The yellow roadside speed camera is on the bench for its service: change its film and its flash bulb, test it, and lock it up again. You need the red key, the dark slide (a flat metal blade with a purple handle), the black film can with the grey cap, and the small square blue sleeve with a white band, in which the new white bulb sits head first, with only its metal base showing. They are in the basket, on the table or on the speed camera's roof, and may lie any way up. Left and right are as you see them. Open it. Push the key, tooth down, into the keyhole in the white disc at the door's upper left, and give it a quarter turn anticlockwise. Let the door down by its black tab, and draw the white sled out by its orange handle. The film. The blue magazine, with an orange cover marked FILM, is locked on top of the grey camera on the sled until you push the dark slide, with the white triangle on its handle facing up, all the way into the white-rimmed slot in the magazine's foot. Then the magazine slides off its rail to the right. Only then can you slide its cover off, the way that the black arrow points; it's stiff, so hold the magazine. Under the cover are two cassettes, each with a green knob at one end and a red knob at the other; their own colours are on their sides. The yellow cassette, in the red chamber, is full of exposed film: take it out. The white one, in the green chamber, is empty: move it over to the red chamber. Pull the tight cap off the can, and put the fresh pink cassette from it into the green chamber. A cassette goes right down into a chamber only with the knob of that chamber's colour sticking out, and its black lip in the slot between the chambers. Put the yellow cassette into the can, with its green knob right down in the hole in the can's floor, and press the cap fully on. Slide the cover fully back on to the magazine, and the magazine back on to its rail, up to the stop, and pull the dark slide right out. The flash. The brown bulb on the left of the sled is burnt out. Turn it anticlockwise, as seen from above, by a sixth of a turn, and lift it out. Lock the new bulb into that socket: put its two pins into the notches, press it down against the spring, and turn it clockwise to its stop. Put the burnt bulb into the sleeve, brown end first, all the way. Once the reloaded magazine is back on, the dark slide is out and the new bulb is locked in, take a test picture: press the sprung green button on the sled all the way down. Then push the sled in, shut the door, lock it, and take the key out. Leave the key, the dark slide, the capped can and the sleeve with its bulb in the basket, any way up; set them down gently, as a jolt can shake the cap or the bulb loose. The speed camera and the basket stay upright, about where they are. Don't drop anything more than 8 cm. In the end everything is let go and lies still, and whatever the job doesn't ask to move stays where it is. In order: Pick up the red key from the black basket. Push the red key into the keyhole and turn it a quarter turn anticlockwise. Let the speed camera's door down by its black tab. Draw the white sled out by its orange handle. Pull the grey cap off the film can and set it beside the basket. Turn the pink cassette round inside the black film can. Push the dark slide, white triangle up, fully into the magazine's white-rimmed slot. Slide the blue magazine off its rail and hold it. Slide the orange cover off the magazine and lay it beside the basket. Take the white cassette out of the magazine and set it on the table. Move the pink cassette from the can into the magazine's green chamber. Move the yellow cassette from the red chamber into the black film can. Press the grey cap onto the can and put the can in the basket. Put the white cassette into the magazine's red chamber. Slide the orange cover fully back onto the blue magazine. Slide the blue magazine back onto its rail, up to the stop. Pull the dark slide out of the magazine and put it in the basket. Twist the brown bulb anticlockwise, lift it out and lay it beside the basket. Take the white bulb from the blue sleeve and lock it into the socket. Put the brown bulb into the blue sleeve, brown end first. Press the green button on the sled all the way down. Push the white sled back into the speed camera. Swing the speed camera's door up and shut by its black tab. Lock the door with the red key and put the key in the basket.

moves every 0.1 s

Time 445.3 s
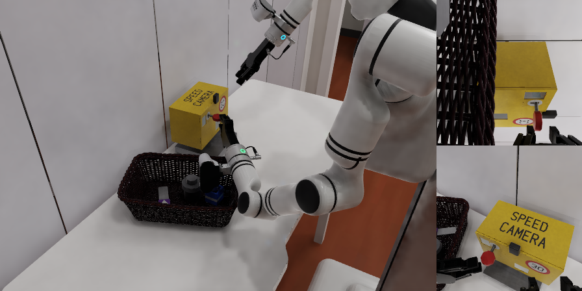C535 R515627517440580500498498600035e590513525 L503645489478496598502400496025e546612377

L496501505
L499499507
L498498507
L497498506
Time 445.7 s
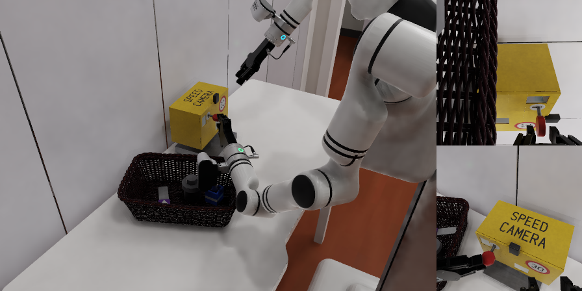C535 R515627517440580500498498600035e590513525 L501645491477496597503400497025e544611380

L498498506e490497507
L497499507e490497508
L494499505
L497498505
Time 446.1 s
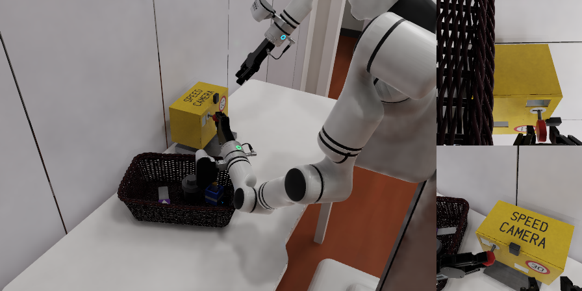C535 R515627517440580500498498600035e590513525 L500645493477496597503400497025e542611382

L499499506
L499500504501500500475
L500499502501500500475
L501498501501500500486
